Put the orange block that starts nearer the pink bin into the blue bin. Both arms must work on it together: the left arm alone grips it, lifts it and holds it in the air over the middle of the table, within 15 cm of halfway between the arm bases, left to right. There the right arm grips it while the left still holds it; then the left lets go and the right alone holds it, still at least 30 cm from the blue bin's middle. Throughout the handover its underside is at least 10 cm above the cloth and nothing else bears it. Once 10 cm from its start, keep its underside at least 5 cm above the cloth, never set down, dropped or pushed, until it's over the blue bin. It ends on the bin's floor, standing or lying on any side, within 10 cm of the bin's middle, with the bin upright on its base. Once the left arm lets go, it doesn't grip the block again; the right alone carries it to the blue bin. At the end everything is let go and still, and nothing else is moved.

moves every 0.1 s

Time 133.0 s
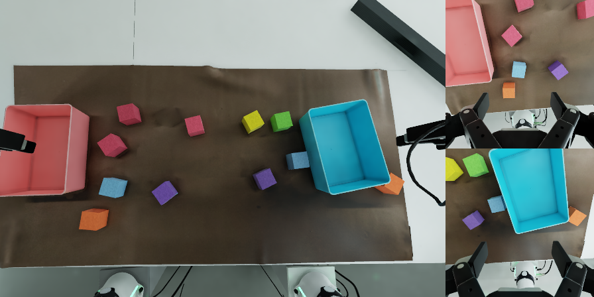C582 R609597268498600497600502492088e605547152 L403592264503600490600497493087e402549155

L497512489
L494523479
L489542461502500500500
L484554446504500501500
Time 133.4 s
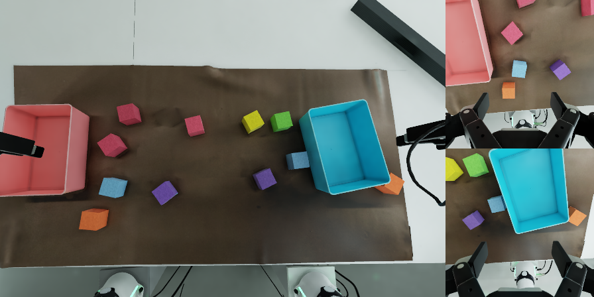C582 R609597268498600497600502492088e605547152 L401599261503599489600497494087e402548150

L481564432505501501500
L479569423506502501500
L478573422506502502500
L479575423506502502500
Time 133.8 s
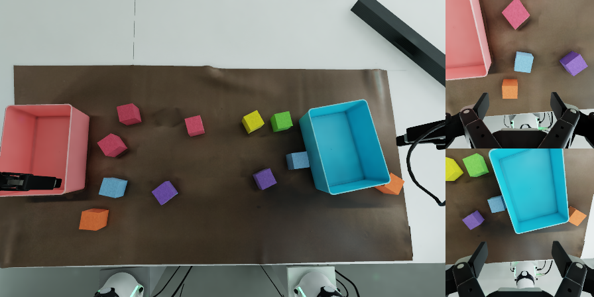C582 R609597268498600497600502492088e605547152 L396619243503600492600497494087e401546130

L480576428506503502500
L481577432507503502500
L482577436507503503500
L483576439507503503500
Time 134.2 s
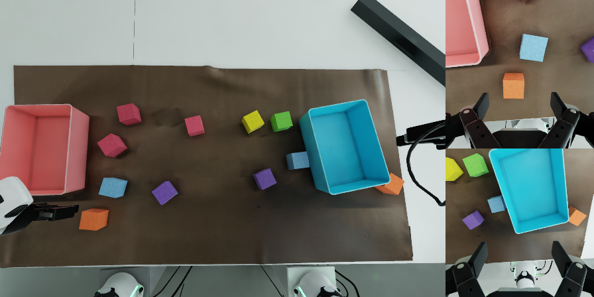C582 R609597268498600497600502492088e605547152 L391643225502600495600498494087e402549113

L485568447506503502500
L487561454505502501500
L489546466505502501500
L491534475504502501500
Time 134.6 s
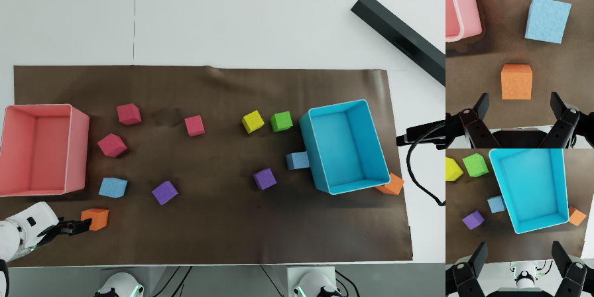C582 R609597268498600497600502492088e605547152 L388662213501600497600498494087e402551105

L494518485504502502500
L495507492503502502500
L495500496503502502500
L495497497503502501500
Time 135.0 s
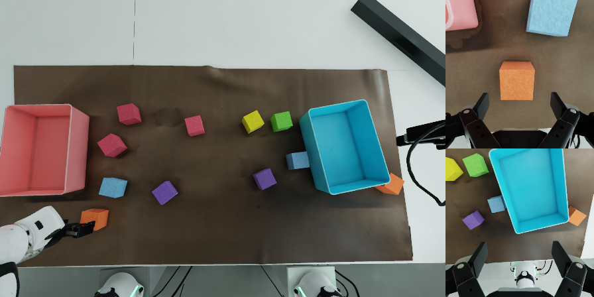C582 R609597268498600497600502492088e605547152 L388665210501600497600499493087e402551104

L495497498503502501500
L495497498503502501500
L496498497503502501500
L498499497
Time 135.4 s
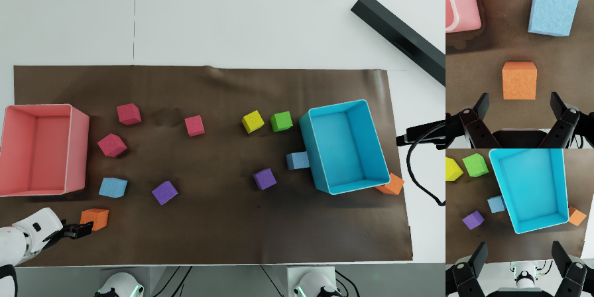C582 R609597268498600497600502492088e605547152 L387665210500600499600500492087e402552102

L500500498
hold
hold
hold
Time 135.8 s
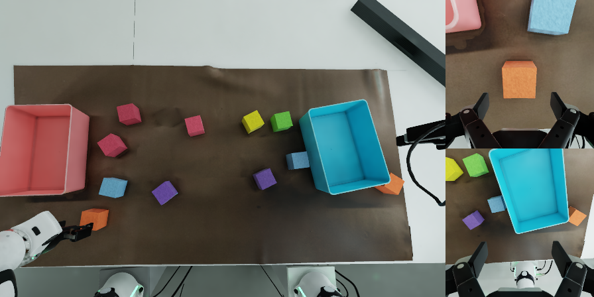C582 R609597268498600497600502492088e605547152 L387665210500600500600500491087e402553100

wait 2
L500512500
L500524499
L500534499
L500540499
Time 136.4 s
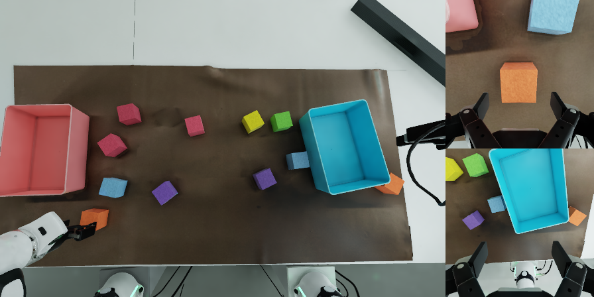C582 R609597268498600497600502492088e605547152 L387670209500600502600500491087e402552101

L499538500
L498535501
L498529502
L498525502
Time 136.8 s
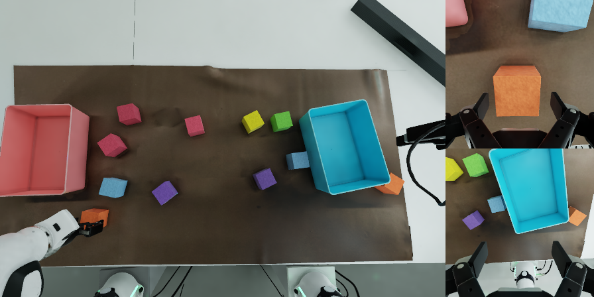C582 R609597268498600497600502492088e605547152 L388679209500600502600500491087e402550108

L498517502
L498511502
L498506502
L498504502
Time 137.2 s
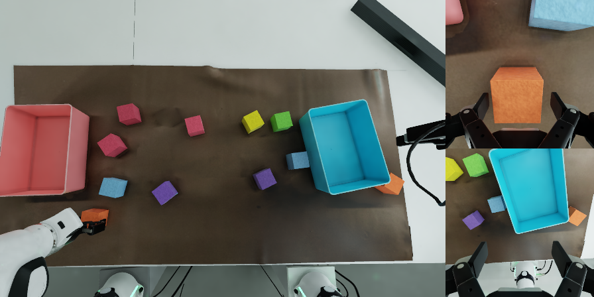C582 R609597268498600497600502492088e605547152 L388681209500600501600500491087e401549112

L498504502499499500460
L498504502499499500460
L498504502499499500460
L498503502498499500460
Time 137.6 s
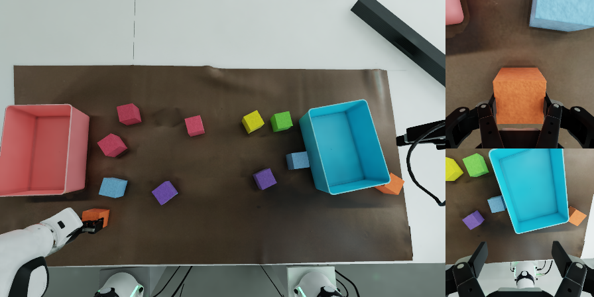C582 R609597268498600497600502492088e605547152 L387682209500600501600500491061e401549112

L498503502499499500460
L499502502499499500460
R485506496496504504500 L499487501499500500460
R470513492493507507500 L499471501
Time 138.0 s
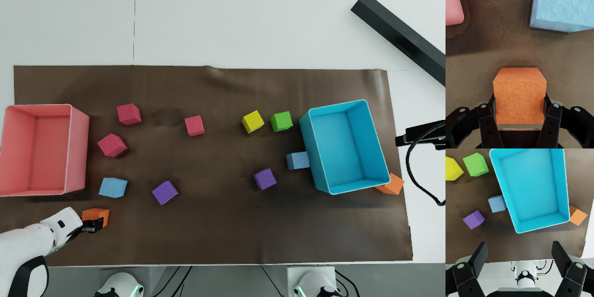C582 R607598267496600496600503491088e605547153 L387681209500600500600500491061e401549112

R456519488487513513500 L508447503499499495490
R448521487482517518500 L517426505500499490490
R447521487479519520500 L541419511501498480490
R449519489478520521500 L563421515502499472490
